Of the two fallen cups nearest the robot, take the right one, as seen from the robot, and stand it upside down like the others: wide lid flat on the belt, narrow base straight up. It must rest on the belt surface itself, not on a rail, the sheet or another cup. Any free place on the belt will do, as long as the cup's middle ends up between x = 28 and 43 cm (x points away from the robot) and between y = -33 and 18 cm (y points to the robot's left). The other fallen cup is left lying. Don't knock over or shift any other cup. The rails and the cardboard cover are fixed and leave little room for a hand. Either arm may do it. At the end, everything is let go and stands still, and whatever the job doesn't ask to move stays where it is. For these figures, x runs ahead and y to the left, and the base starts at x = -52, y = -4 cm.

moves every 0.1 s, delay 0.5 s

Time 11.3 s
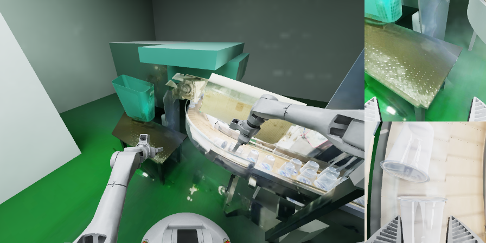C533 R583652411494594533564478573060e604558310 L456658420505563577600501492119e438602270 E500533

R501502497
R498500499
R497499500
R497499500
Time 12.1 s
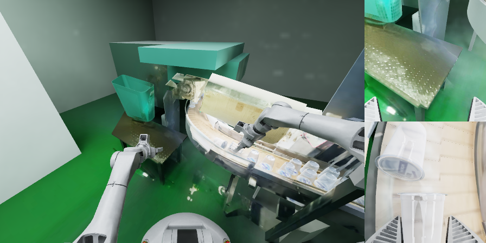C533 R586654411489590542568475570060e611561301 L456658420505563577600501492119e438602270 E500533

R500500500500500500495
R500500500500500500495
R500500500500500500492
R500500500500500500492
R500500500500500500492
R500500500500500500495
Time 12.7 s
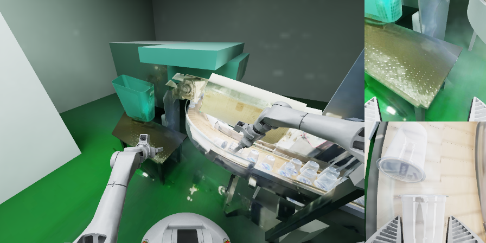C533 R585654411489590542568476569059e611561301 L456658420505563577600501492119e438602270 E500533

R499500500500500500495
R501493497499495493506
R502486494499490487500
R502481496500489484500
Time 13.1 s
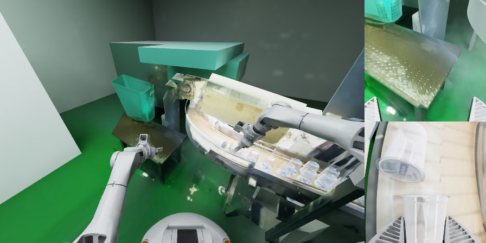C533 R585654411489590542568476569051e611561301 L456658420505563577600501492119e438602270 E500533

R504479501500489484500
R504482502500489484500
R503482505501489485500
R502484505500488485500
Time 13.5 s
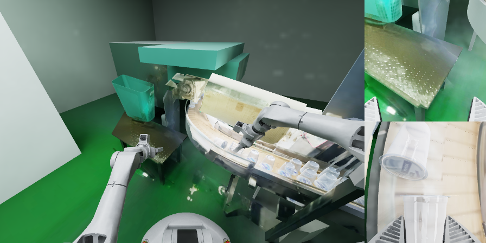C533 R585653409492591541563473573051e611560302 L456658420505563577600501492119e438602270 E500533

R503485507500488484500
R502485509501489484500
R502487509501489484500
R502488509501489484500
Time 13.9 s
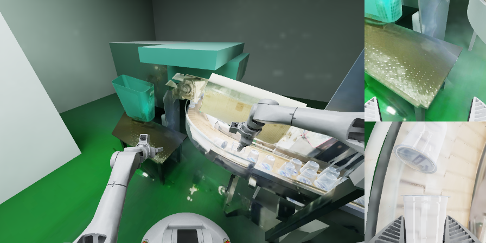C533 R587649407507592539543462582051e611555305 L456658420505563577600501492119e438602270 E500533

R502488510501488485500
R502490510500488485500
R501491510500488484500
R499492509501493491500
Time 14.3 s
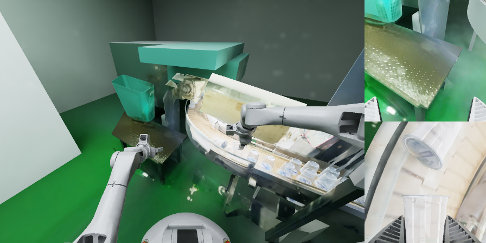C533 R590646408520589540519456588051e608551309 L456658420505563577600501492119e438602270 E500533

R499492509501493491500
R503493508501491487500
R500495506500493491500
R501493508501493491500
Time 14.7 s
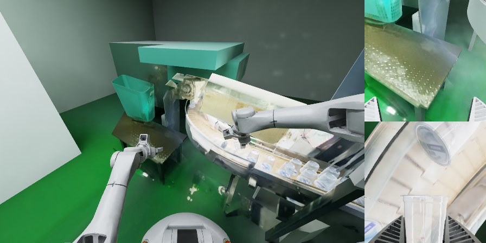C533 R592645410533584544494455589051e605547313 L456658420505563577600501492119e438602270 E500533

R503494508501491487500
R501495506500493490500
R500494508501492490500
R502495508501490486500e492501504
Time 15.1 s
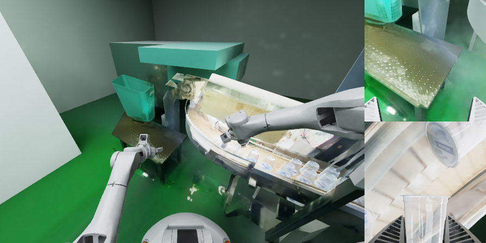C533 R593644411539579547478458588051e602546316 L456658420505563577600501492119e438602270 E500533

R500496505500493490500
R500498504500493490500
R503499505500490486500
R500497506500488485500
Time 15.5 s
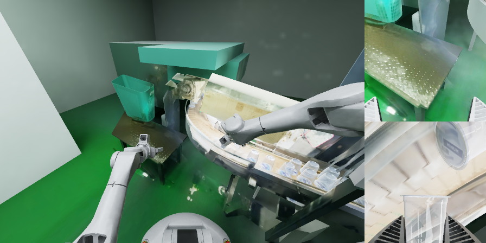C533 R594643413545573551464462585051e599544318 L456658420505563577600501492119e438602270 E500533

R499495507500488485500
R499495507500488484500
R498496506500488484500
R497497505500488484500
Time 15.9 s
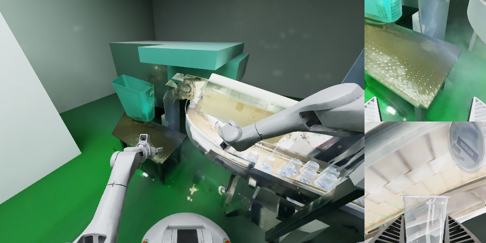C533 R596643415550565557448470580051e597545320 L456658420505563577600501492119e438602270 E500533

R497497504501488484500
R496498503501493491500
R496498502501498498500
R499497502
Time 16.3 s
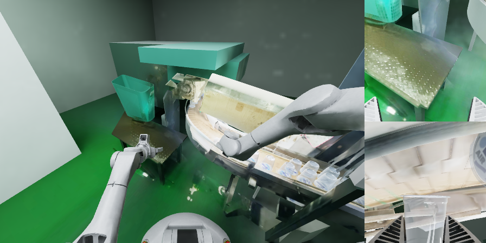C533 R598643416554554564431485570051e592544322 L456658420505563577600501492119e438602270 E500533

R499497502
R499497502
R499497502
R499498501
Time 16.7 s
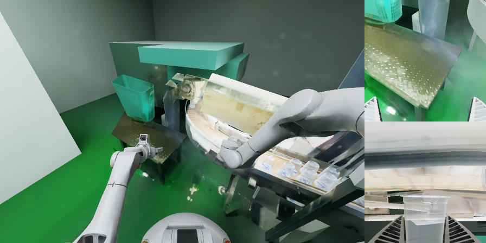C533 R598643417554546571421498562051e588545323 L456658420505563577600501492119e438602270 E500533

hold
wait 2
R500503500
R500506500
R499508500
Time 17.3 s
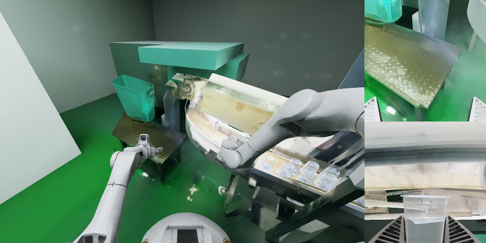C533 R597642418554545571421497561051e588545323 L456658420505563577600501492119e438602270 E500533

R499509499
R499509499
R499508499
R500507499
R500507498
R500507498
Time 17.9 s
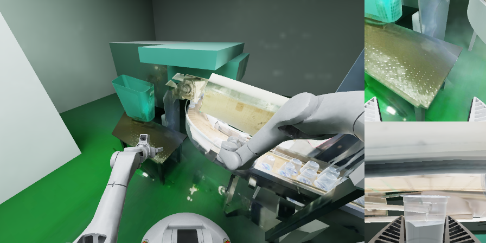C533 R598644418554545571421497561051e588547323 L456658420505563577600501492119e438602270 E500533

R500507498
R500507498
R500506498
R499505497
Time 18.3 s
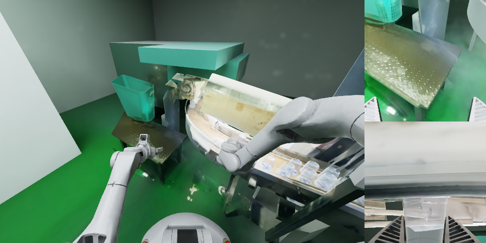C533 R598646418554545572421497561051e587550322 L456658420505563577600501492119e438602270 E500533

R498505496
R498505495
R499504495
R499503495
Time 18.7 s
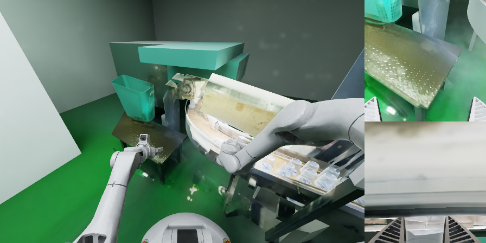C533 R597648418554544572421497561051e587552322 L456658420505563577600501492119e438602270 E500533

R499503496
R500503497e504502497
R501502497e505502497
R503503497
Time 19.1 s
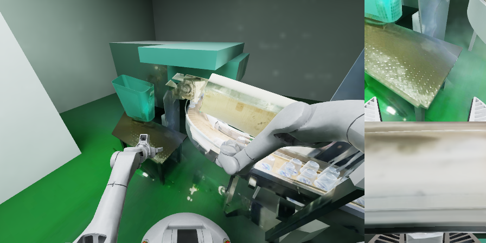C533 R596650417553545572421497561051e586553322 L456658420505563577600501492119e438602270 E500533

R502502498
R500502498
R500502498
R501502498
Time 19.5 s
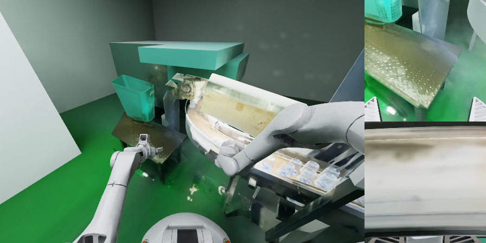C533 R596650417553545572421496561051e586553321 L456658420505563577600501492119e438602270 E500533

R501501499
R501501499499499500514
R500501498499499500514
R501499500500500500509
R501498501
hold
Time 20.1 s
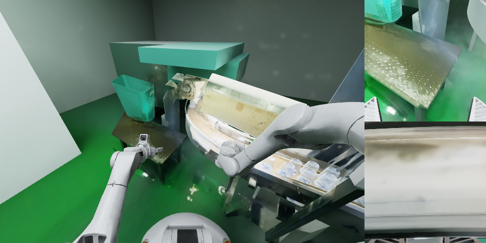C533 R596650416554545572421497561051e587554321 L456658420505563577600501492119e438602270 E500533

hold
R497497496500500500513
R494494491500500500513
R491492490501500500507
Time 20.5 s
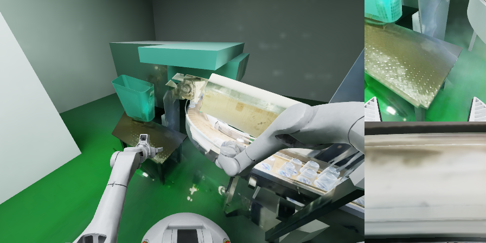C533 R596651416553546571421497561063e587553321 L456658420505563577600501492119e438602270 E500533

R490491491
R490492492
R492493494
R484483484
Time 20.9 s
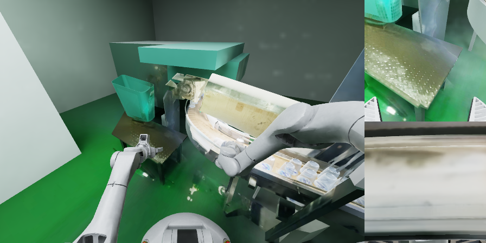C533 R596650414554546571421498561071e587553321 L456658420505563577600501492119e438602270 E500533

R476472472
R480479484
R490490498
R498497501
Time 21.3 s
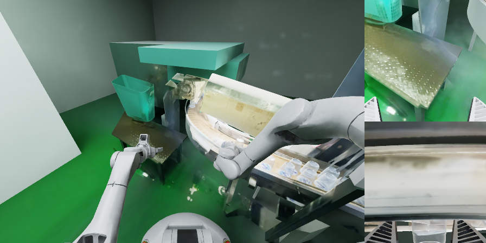C533 R593648410554546571421497561074e586549323 L456658420505563577600501492119e438602270 E500533

hold
hold
hold
hold
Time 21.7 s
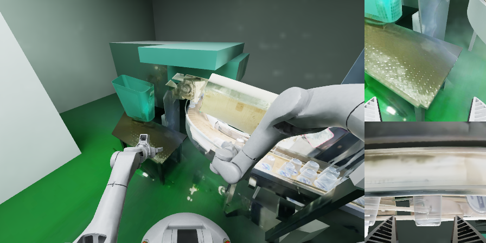C533 R587641403554546571421497561074e583543326 L456658420505563577600501492119e438602270 E500533

hold
hold
hold
hold
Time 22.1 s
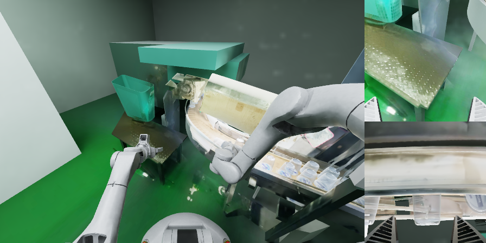C533 R586641403554545571421497561074e583543326 L456658420505563577600501492119e438602270 E500533

hold
hold
hold
hold
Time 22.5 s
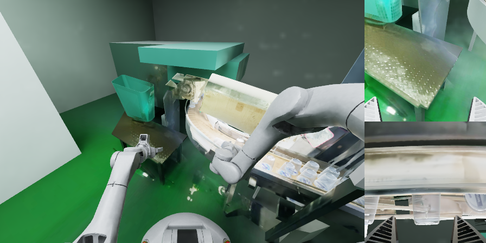C533 R586641403553545571421497561074e582543326 L456658420505563577600501492119e438602270 E500533

hold
hold
hold
hold
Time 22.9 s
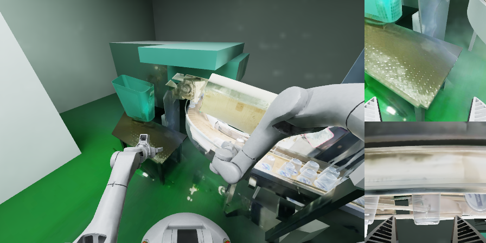C533 R586641403553545571421497561074e582543326 L456658420505563577600501492119e438602270 E500533

done
